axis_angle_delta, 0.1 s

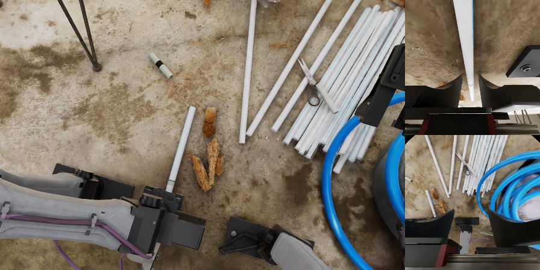R 265 -279 309, 46 -2 -89, -3 -100 0, 87. L 38 40 14, 0 2 -100, -1 100 2, 40. Camera 91 -37 696, 17 5 -98, 28 -96 0

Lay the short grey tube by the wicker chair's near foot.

right position: 0.0 0.0 0.0
left position: 0.0 -0.1 0.3; rotation: -0.88 0.27 0.39 0.4; gripper: 4.2
